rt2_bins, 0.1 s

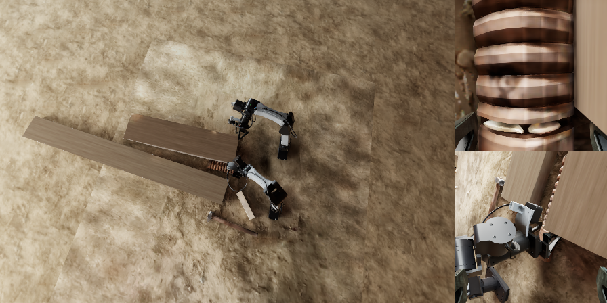R 379 -184 268, 21 80 -57, 27 -60 -75, 98. L 351 20 24, 37 -2 -93, -4 -100 1, 85. Camera 379 164 1339, 4 -20 -98, -98 -21 0

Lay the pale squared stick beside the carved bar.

0 128 128 128 128 128 128 0 126 129 134 129 129 128 30
